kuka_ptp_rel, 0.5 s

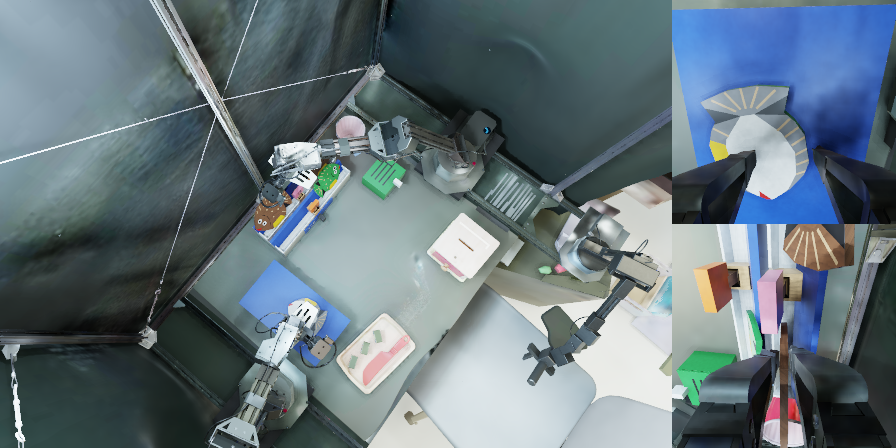R joints -42 40 -48 0 107 -41, 327 -94 164, -11 -14 -98, 99 1 -12, 7. L joints 16 -24 50 -1 56 105, 67 249 104, 1 -12 -99, -2 99 -12, 50. Camera -40 195 1511, 14 -17 -97, -78 -62 -1

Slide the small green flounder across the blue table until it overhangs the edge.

R: PTP_REL {A1 -0.01, A2 0.00, A3 0.00, A4 0.00, A5 -0.01, A6 0.08}
R: GRIP(0.0)
L: PTP_REL {A1 -1.82, A2 4.82, A3 -6.43, A4 -0.08, A5 1.48, A6 -1.51}
L: GRIP(51.2)
